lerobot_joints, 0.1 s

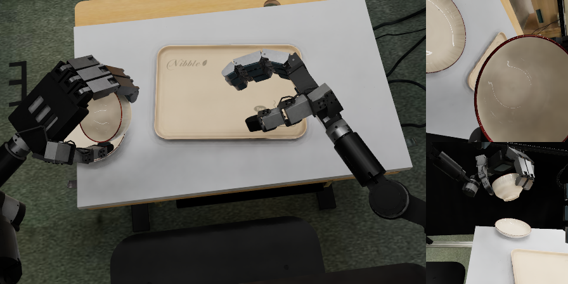R joints 101 -59 -134 -77 97 -32 4, 386 -85 280, -34 90 -25, -75 -10 66, 114, tips -112 -40 144, -161 -173 131, -136 -195 131, -109 -214 122. L joints -84 -85 -134 59 -114 -96 -57, 413 185 224, 8 -44 -89, 93 -29 23, 71, tips -103 49 142, -137 146 130, -111 165 131, -76 171 128. Camera -4 31 1157, 36 -4 -93, -12 -99 0
{"right_j1.pos": 100.6, "right_j2.pos": -59.4, "right_j3.pos": -134.2, "right_j4.pos": -76.8, "right_j5.pos": 97.4, "right_j6.pos": -32.0, "right_j7.pos": 4.5, "right_grip.pos": 100, "right_thumb_x.pos": -111.5, "right_thumb_y.pos": -40.3, "right_thumb_z.pos": 144.3, "right_index_x.pos": -161.1, "right_index_y.pos": -173.3, "right_index_z.pos": 130.9, "right_middle_x.pos": -136.0, "right_middle_y.pos": -195.3, "right_middle_z.pos": 130.7, "right_ring_x.pos": -109.2, "right_ring_y.pos": -214.0, "right_ring_z.pos": 122.4, "left_j1.pos": -83.8, "left_j2.pos": -85.3, "left_j3.pos": -133.8, "left_j4.pos": 59.1, "left_j5.pos": -114.1, "left_j6.pos": -95.6, "left_j7.pos": -57.4, "left_grip.pos": 62, "left_thumb_x.pos": -103.5, "left_thumb_y.pos": 48.6, "left_thumb_z.pos": 141.8, "left_index_x.pos": -137.3, "left_index_y.pos": 146.3, "left_index_z.pos": 129.8, "left_middle_x.pos": -111.1, "left_middle_y.pos": 165.4, "left_middle_z.pos": 130.6, "left_ring_x.pos": -75.6, "left_ring_y.pos": 170.7, "left_ring_z.pos": 127.9}

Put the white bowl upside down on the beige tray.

{"right_j1.pos": 103.7, "right_j2.pos": -60.2, "right_j3.pos": -139.3, "right_j4.pos": -74.7, "right_j5.pos": 93.2, "right_j6.pos": -35.0, "right_j7.pos": 18.1, "right_grip.pos": 100, "right_thumb_x.pos": -111.7, "right_thumb_y.pos": -40.4, "right_thumb_z.pos": 144.2, "right_index_x.pos": -160.8, "right_index_y.pos": -173.0, "right_index_z.pos": 131.1, "right_middle_x.pos": -135.7, "right_middle_y.pos": -195.0, "right_middle_z.pos": 130.8, "right_ring_x.pos": -108.9, "right_ring_y.pos": -213.7, "right_ring_z.pos": 123.1, "left_j1.pos": -85.5, "left_j2.pos": -88.1, "left_j3.pos": -131.7, "left_j4.pos": 54.5, "left_j5.pos": -120.2, "left_j6.pos": -104.9, "left_j7.pos": -54.4, "left_grip.pos": 61, "left_thumb_x.pos": -103.5, "left_thumb_y.pos": 48.5, "left_thumb_z.pos": 141.8, "left_index_x.pos": -136.8, "left_index_y.pos": 145.6, "left_index_z.pos": 129.2, "left_middle_x.pos": -110.7, "left_middle_y.pos": 164.7, "left_middle_z.pos": 129.9, "left_ring_x.pos": -75.6, "left_ring_y.pos": 170.7, "left_ring_z.pos": 127.9}
